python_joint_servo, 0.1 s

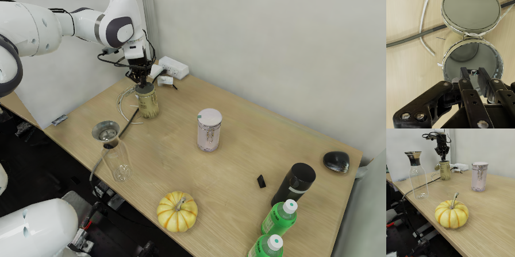R joints 63 35 -52 -91 28 114 94, 633 248 174, 0 -1 -100, 100 -1 0, 18. Camera 102 -364 779, 55 37 -75, 56 -83 0
arm.servo_j([1.101, 0.615, -0.908, -1.593, 0.494, 1.983, 1.648])
arm.gripper.move(0.018)

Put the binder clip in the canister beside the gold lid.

arm.servo_j([1.080, 0.642, -0.877, -1.620, 0.517, 2.036, 1.632])
arm.gripper.move(0.000)
